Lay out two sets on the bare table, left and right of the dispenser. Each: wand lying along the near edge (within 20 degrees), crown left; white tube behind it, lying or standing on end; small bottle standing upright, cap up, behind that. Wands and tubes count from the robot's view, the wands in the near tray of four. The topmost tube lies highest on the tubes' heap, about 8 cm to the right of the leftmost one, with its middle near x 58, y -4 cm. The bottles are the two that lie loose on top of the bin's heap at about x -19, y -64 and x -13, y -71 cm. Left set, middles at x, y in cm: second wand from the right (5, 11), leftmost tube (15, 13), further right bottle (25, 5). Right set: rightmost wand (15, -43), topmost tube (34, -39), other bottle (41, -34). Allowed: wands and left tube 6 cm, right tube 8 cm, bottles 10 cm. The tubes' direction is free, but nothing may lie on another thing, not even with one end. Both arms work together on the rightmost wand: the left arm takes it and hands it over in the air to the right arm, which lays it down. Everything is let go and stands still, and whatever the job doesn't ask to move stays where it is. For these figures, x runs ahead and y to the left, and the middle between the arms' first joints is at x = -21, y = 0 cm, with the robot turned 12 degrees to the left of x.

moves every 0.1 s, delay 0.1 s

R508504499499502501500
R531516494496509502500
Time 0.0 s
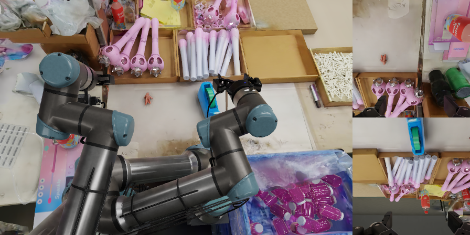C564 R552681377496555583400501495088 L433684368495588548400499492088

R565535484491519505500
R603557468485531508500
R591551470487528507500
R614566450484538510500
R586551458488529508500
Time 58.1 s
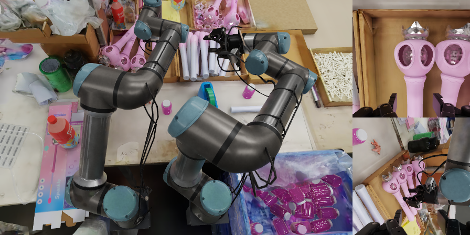C564 R536704433425550543457413525060 L478758478499599511400500495059

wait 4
L500504502
L499509503
L499514505
L498517506501499500500
L498519507
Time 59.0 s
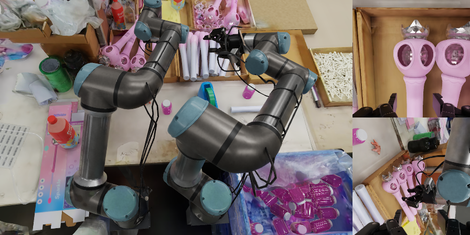C564 R536704433425550543457413525060 L478761478499599511400500495059

L498520507
L498521506
L498522505
L498522504
L499522504
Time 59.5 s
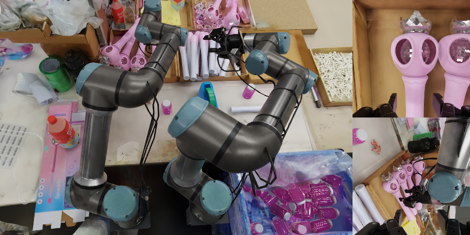C564 R536704433425550543457413525060 L477766480499599512400500495059

L499522503
L499522503
L499522503
L499522503
L499521502
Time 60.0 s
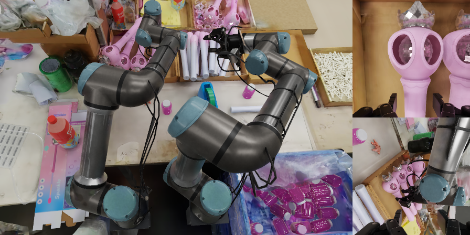C564 R536704433425550543457413525060 L477773481499599512400500495059

L500520502
L500515501
L500510501
L500506500500500500460
L500502500500500500460
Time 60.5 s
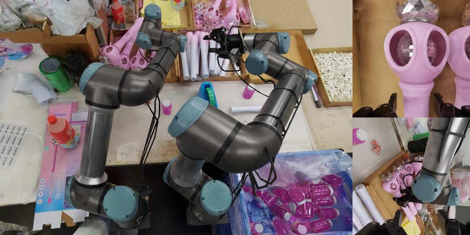C564 R536704433425550543457413525060 L477777482499599512400500495059

L500500500500500500460
hold
L500499500500500500460
L500498500500500500461
L502484498500500500461
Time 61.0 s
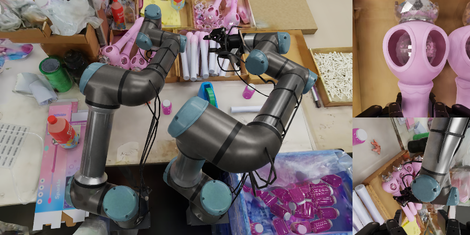C564 R536704433425550543457413525060 L477778482499599512400500495040

L504471497500500500461
L512449490499502498490
L519431484499503496490
L529426471497508492490
L536425459495512488490
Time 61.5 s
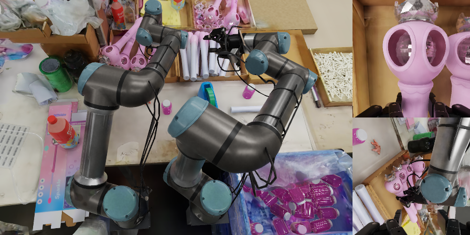C564 R536704433425550543457413525060 L479769480500599511400501496040

L530443464496510490490
L534447456495513487490
L537449451494515486490
L543446444493517483490
L535457454494514486490
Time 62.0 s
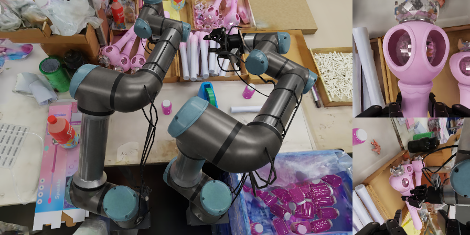C564 R536704433425550543457413525060 L489751468513599505401513508040

L537455451494515485490
L539453448493516484490
L543448442492518483490
L535458453494515486490
L537455450494515485490
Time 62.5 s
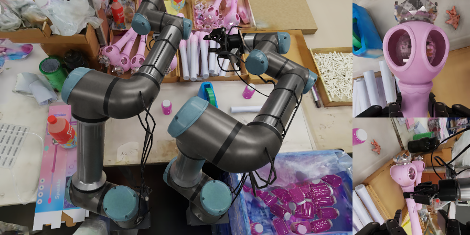C564 R536704433425550543457413525060 L501737453529595494407530522040

L538453448494516484490
L542449442493518483490
L546444438492519482490
L536456451494515486490
L532460456494513487490
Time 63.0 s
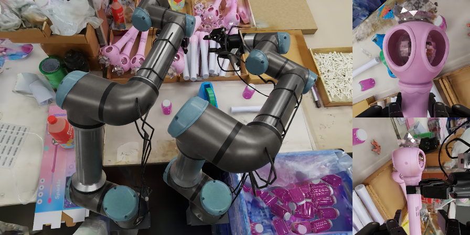C564 R536704433425550543457413525060 L513723437542589481418546535040

L529464461495511488490
L521472472497508491490
L515480481498506494490
L509487489499503496490
L505492494
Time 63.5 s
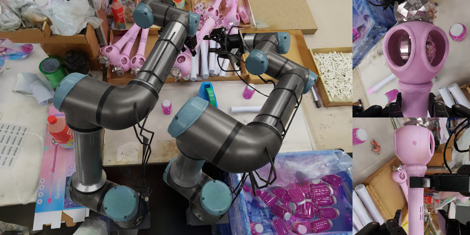C564 R536704433425550543457413525060 L520715426549583472428556540040

L503494497
L501496499
L501497499
hold
hold
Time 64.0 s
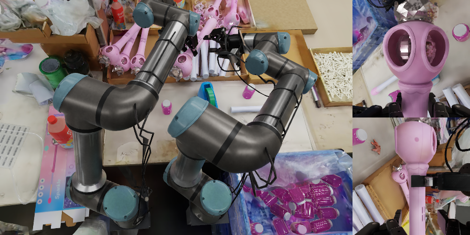C564 R536704433425550543457413525060 L521713425550582471429558541040

hold
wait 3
R496502502
R492504504
R488507506
R485509508
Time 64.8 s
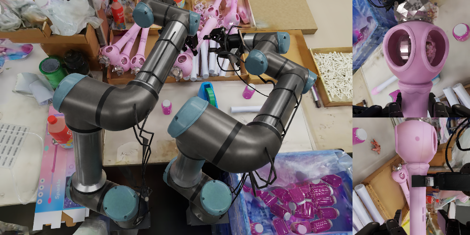C564 R535704433425550544457413525060 L521713425550582471429558541040

R484511509
R484511509
R484512509
R483512509
R483512509
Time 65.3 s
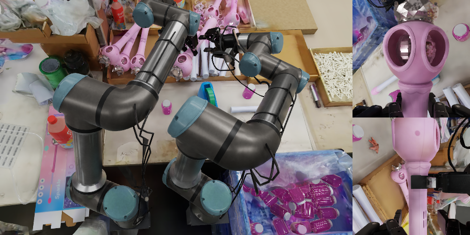C564 R530707436425550544457413525060 L521713425550582471429558541040

R483512509
R484511509
R485511508
R489508506
R492506504
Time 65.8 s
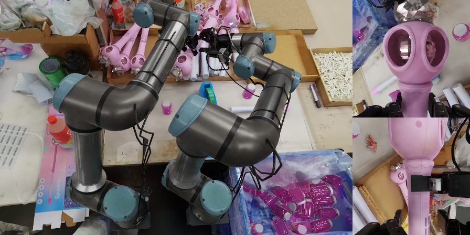C564 R526710439425550544457413525060 L521713425550582471429558541040

R495504503500500500460
R497503502500500500460
R498502501500500500460
R498502500
R499502500500500500460
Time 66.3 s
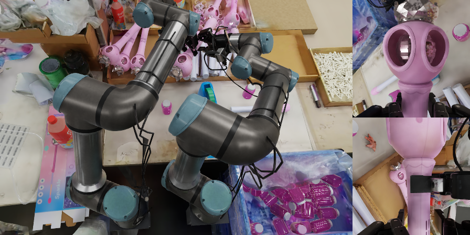C564 R525711440425550544457413525044 L521713425550582471429558541040

R499501500500500500464
R499501500500500500464 L500499500500500500521
R499501500500500500464 L500498500500500500521
L500498500500500500521
L500498500500500500521
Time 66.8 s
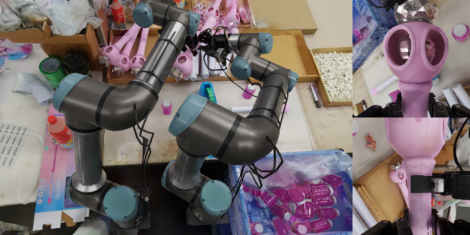C564 R524711440425550544457413525036 L521713425550582471429558541041

L497494502500501500519
L495490504
L492486506
L490483507
L488482507
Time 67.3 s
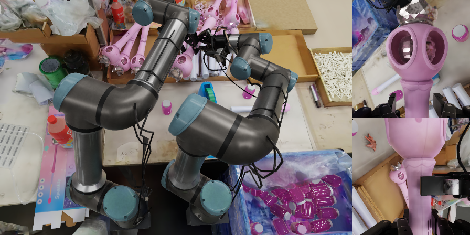C564 R524712440425550544457413525036 L520711426550582470429558541061

L488481507
R506491497 L487480508
R511482494 L486478508
R524468489498502499490 L482472511
R534457486496503497490 L479467512
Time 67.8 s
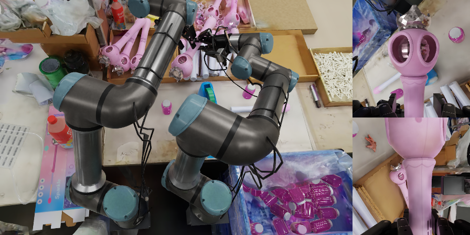C564 R525710439425550544457414525036 L517705428550582470429558541061

R545453483493506495490 L476462514
R552451481491508493490 L475460515
R550456482490508493490 L476463514501499500480
R547462484491508493490 L479466512501499500480
R534473488493506495490 L485476509501500500480
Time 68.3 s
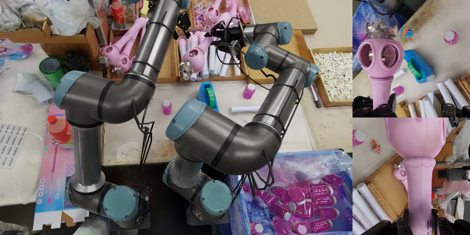C564 R538698434430557544454418534036 L510694432550582471429558541061

R522482492495504496490 L490485506
R512489496498503498490 L494492503500500500491
R506494498 L496496502
R503496499 L498498501
R502497500
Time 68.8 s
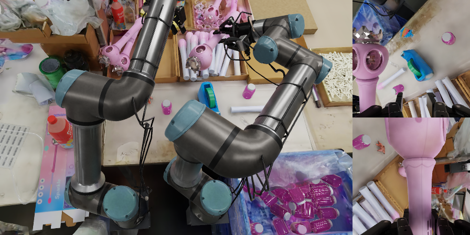C564 R545693432434561544453421540036 L507689433550582471429558541041

R501498500
hold
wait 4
R507508498498501499490
R526528492494505496490
R555557480487510492490
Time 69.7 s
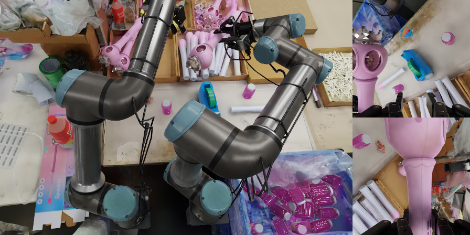C564 R545692432435562545453422540036 L507689434550582471429558541041

R588590463480517488490
R578580466482515490490
R599600447476521487490
R574576457482516490490
R594596435476522487490
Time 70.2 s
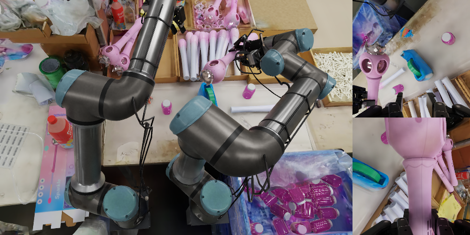C564 R567713423449575541453435559036 L507689434550582471429558541041

R572573447481517490490
R590592421475523487490
R568571436480518491490
R582586410475524488490
R561566428480519491490
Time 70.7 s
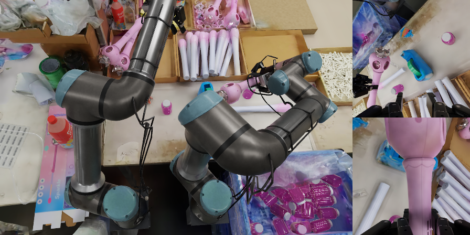C564 R592738405467589532460456581036 L507689434550582471429558541041

R570576404475524489490
R551557425481518492490
R554563406477522490490
R551562397476523490490
R539549416481519492490
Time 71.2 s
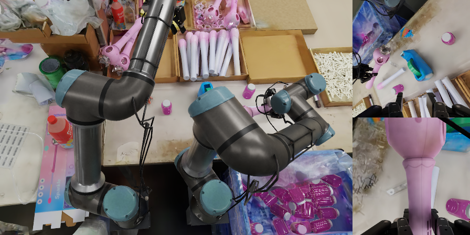C564 R611758380482597516476480595036 L507689433550582471429558541041

R533544419482518493490
R523533436486514494490
R515523455490509496490
R508514471494506498490
R504508484496503499490
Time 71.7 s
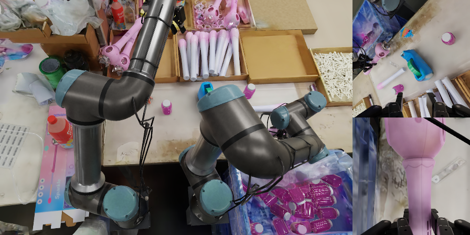C564 R621770358491600502492498600036 L507689433550582471429558541041

R501505492
R500503496
R500502498
R499502499
hold
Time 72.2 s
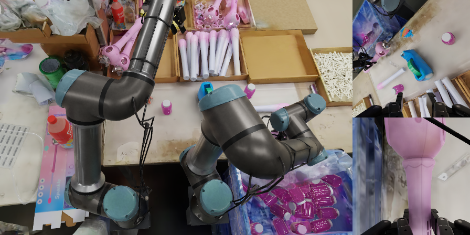C564 R622772355492600499494500600036 L507689433550582471429558541041

hold
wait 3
R500504501
R500509501
R500514501
R500518500
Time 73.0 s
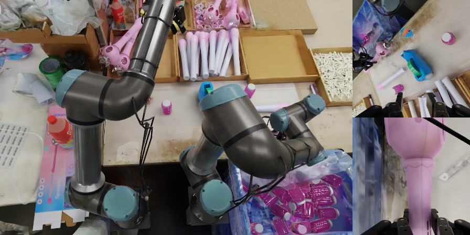C564 R621773355492600499494500600036 L507689433550582471429558541041

R500520500
R500521500
R500520500
R500519500
R500514500
